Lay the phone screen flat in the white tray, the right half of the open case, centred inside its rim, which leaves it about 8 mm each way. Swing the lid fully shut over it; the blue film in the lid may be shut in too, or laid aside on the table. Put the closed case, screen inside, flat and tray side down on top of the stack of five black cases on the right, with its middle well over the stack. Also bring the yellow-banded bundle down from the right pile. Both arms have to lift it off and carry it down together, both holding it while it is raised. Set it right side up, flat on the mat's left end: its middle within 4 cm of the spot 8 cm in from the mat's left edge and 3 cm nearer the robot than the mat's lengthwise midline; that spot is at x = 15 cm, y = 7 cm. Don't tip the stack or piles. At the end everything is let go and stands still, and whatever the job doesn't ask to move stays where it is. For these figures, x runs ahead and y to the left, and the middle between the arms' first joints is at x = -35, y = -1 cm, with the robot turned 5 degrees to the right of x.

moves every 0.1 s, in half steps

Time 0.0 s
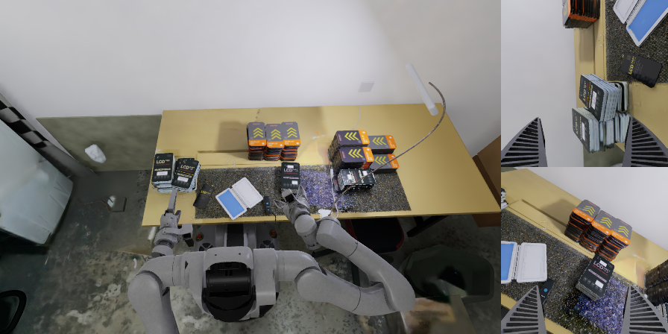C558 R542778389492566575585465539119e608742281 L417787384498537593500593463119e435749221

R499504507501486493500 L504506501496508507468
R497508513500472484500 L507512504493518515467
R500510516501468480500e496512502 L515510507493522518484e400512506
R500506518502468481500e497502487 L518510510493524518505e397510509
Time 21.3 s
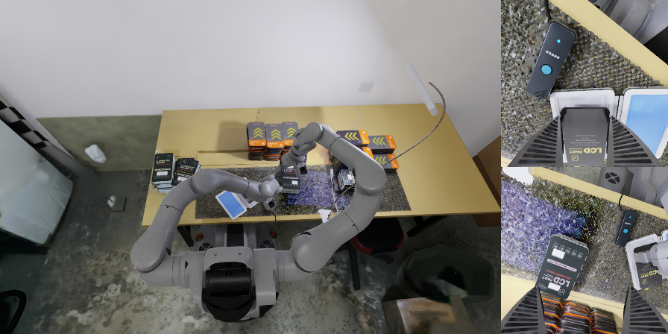C558 R546794428493598520406500467120e595697351 L503837412477593530419500441065e461705364

hold
hold
hold
L500504500
L503508500
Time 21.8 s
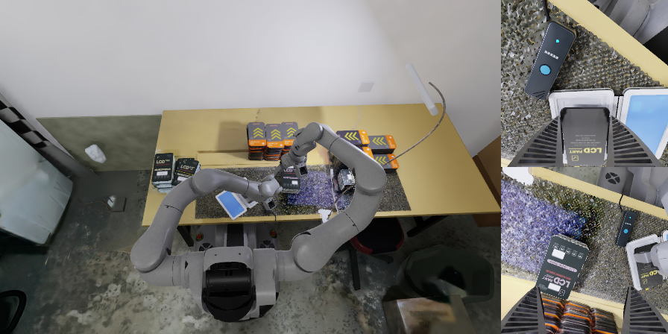C558 R547794428493598520406500467119e595697351 L503837412477593530420499441065e461705364

L503510500
L506508499
L506506499
L506506499
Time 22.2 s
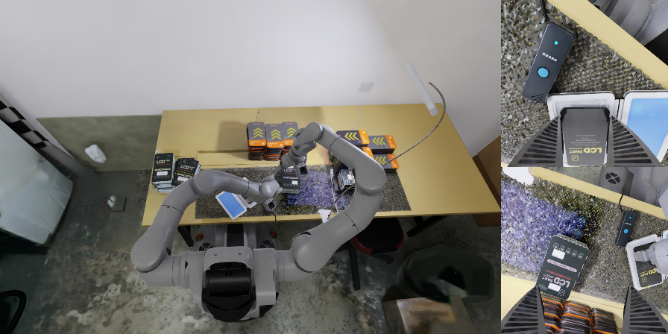C558 R547794428493598520406500467119e595697351 L503839412477593530420499440065e462707364

L504508501500498500500
L504508501
L504508498
L504506498
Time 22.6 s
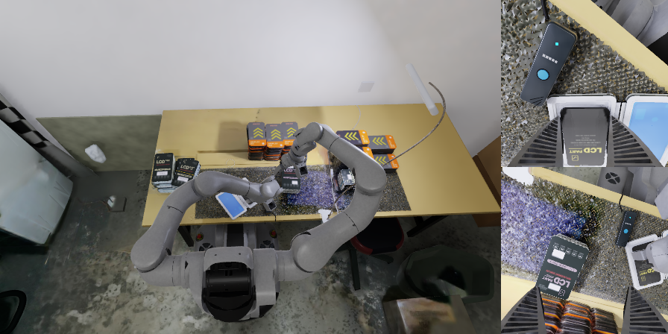C558 R547794428493598520406500467119e595697351 L503840412477593529420499439065e463708363

L503502500
hold
hold
hold
hold
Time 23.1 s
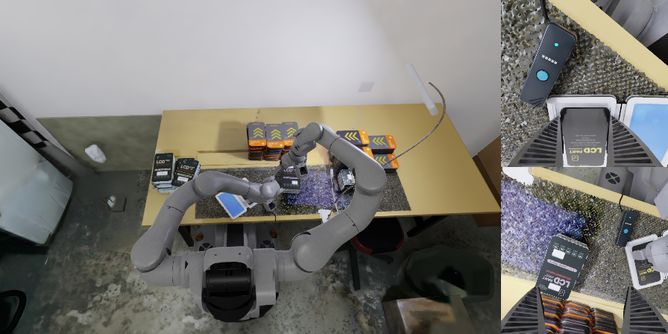C558 R547794428493598520406500467119e595697351 L503841412477593529420499439065e463708363

L503500500501502498514
L503500500501502498510
L499498504502500501506
L499498504
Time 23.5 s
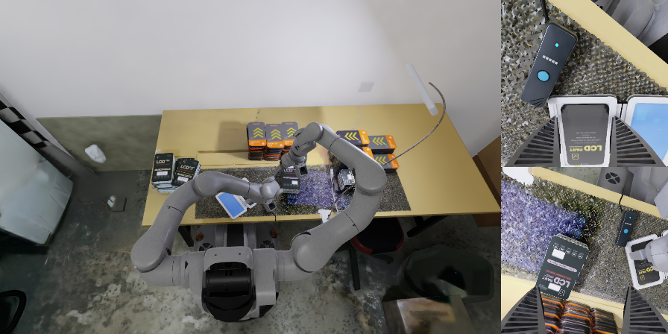C558 R547794428493598520406500467119e595697351 L504841412477593530420499440075e462708363

hold
hold
L501476498502500494500
L500452500505500488500
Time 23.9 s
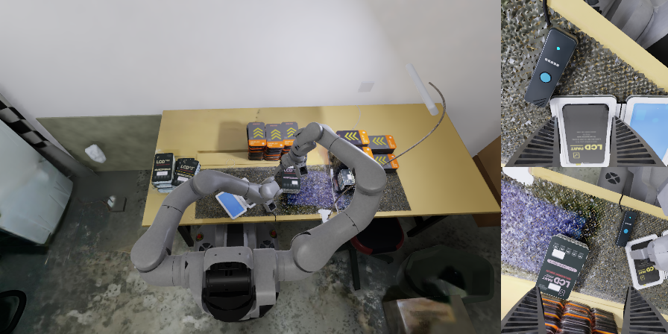C558 R547794428493598520406500467119e595697351 L505838411480593531419502441075e459706364

L492436504509502476500
L483434502513502469500
L468454497513500472500
L465478495512500476500
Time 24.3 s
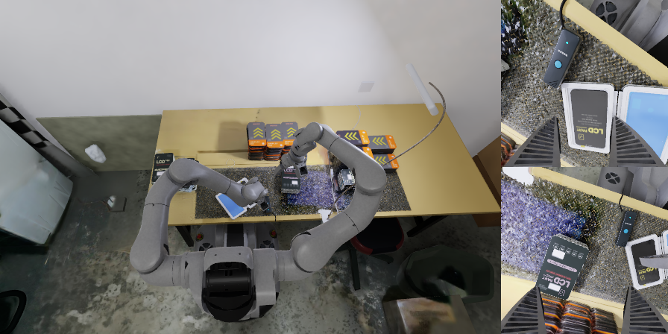C558 R547794428493598520406500467119e595697351 L503828411499592539420523444075e441697371

L468490492511502478500
L475498492504500485500
L475502492503498487500
L475500492507500485500
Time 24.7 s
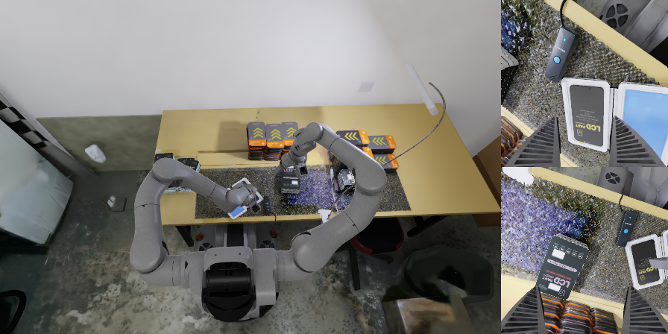C558 R547794428493598520406500467119e595697351 L498827409510589544423535447075e427699372

L467502486507500482500
L472502487506500484500e421528495
L469504487506500484500
L466506485507500482500
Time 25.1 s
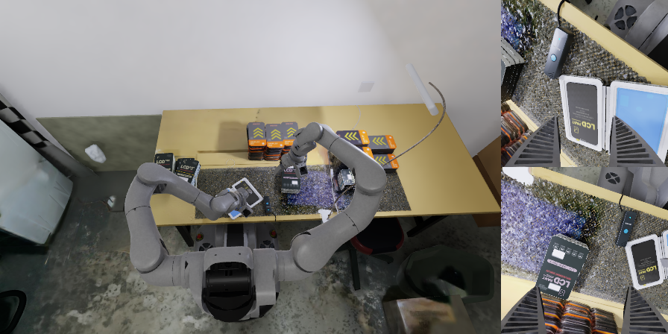C558 R547794428493598520406500467119e595697351 L494827407522585548427547450075e413704371

L467504486505500481500
L470502489506500484500
L472502487506502484500
L473502486507502482500
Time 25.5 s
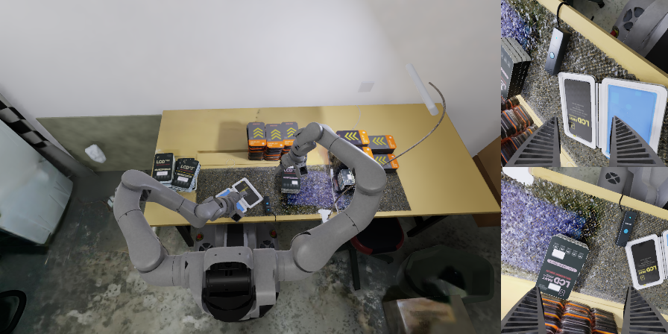C558 R547794428493598520406500467119e595697351 L488827405533579552433558454075e399708367

L472500487507502479500
L473502486505500481500
L470500489506500484500
L472502487507502482500
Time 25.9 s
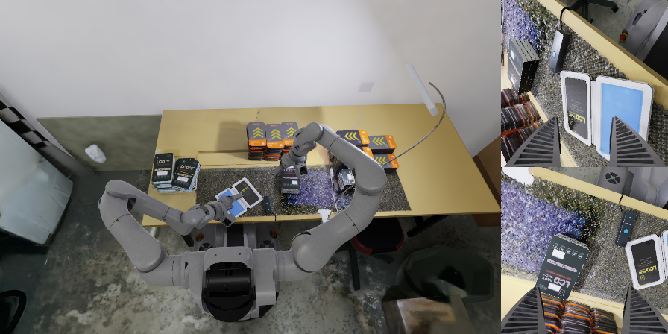C558 R547794428493598520406500467119e595697351 L483827402544571555441569458075e386711360

L472500490507502482500
L472500493506500484500
L471498494507500482500e445518447
L469500493507500482500e446518443
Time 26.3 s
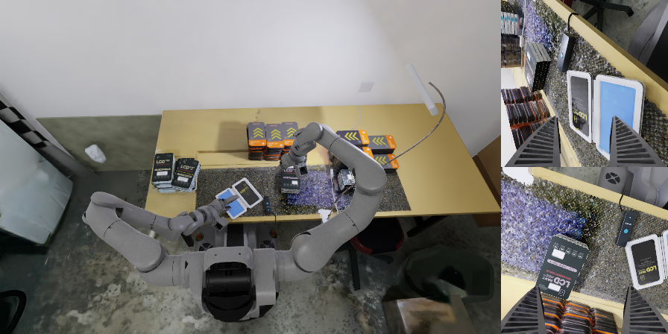C558 R547794428493598520406500467119e595697351 L479826400553562558449578463075e375714351

L466506488507500482500
L470504489506500484500
L469506490506502484500
L471504491506502484500
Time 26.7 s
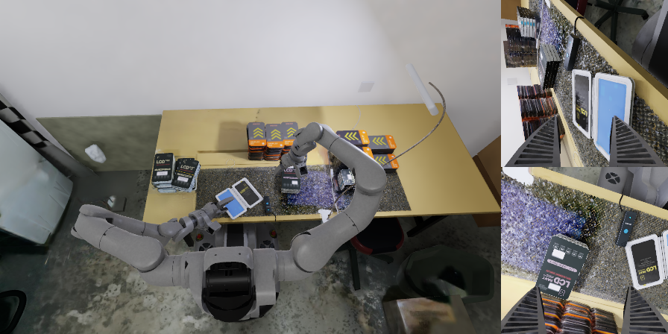C558 R547794428493598520406500467119e595697351 L474826398561552560459586468075e368717342

L472508490506500487500
L476506491506500487500
L480508489505502488500
L485514490501502493500
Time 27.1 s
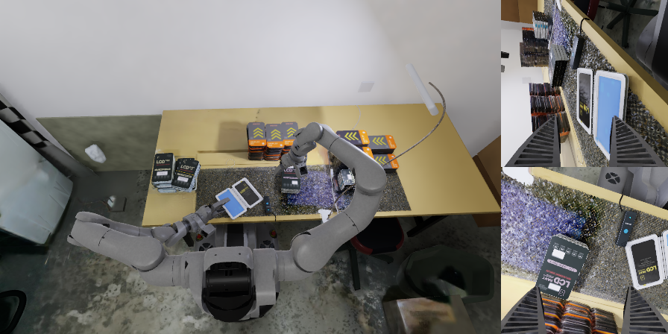C558 R547794428493598520406500467119e595697351 L470826396566543561467590472075e366719338

L491518492
L495518496
L497516497500500497500
L497516497
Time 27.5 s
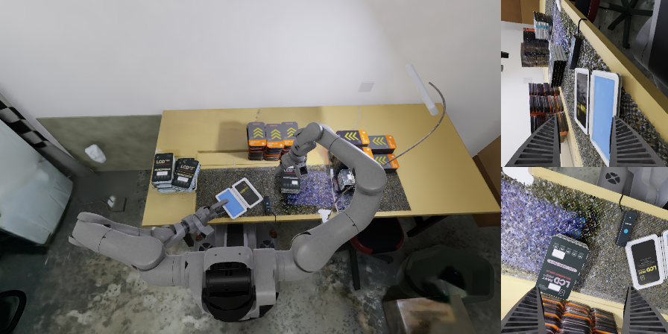C558 R547794428493598520406500467119e595697351 L469828396567542561468591473075e366721338

L495516496
L497514497501500498500
L497512497
L497516495
